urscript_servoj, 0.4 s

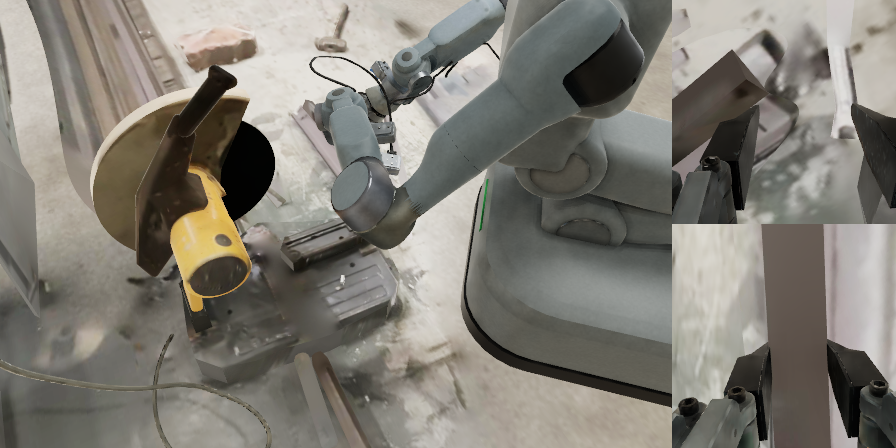R joints -59 40 -16 97 117 5 36, 409 -242 83, 48 14 -87, -63 -63 -45, 29. L joints 19 -70 53 -84 30 -20 73, 282 -47 118, -27 -18 -95, -15 98 -14, 49. Camera 148 873 1096, 17 -63 -76, -97 -26 0
servoj([-1.0279, 0.6937, -0.2757, 1.6881, 2.0458, 0.0801, 0.6289]) # right
rq_move(183) # right
servoj([0.3253, -1.2152, 0.9281, -1.4670, 0.5198, -0.3457, 1.2749]) # left
rq_move(131) # left

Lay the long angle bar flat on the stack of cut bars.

servoj([-1.0248, 0.7659, -0.2658, 1.5765, 2.0053, 0.0660, 0.5920]) # right
rq_move(255) # right
servoj([0.2920, -1.3283, 1.0658, -1.2655, 0.4688, -0.3576, 1.2949]) # left
rq_move(133) # left
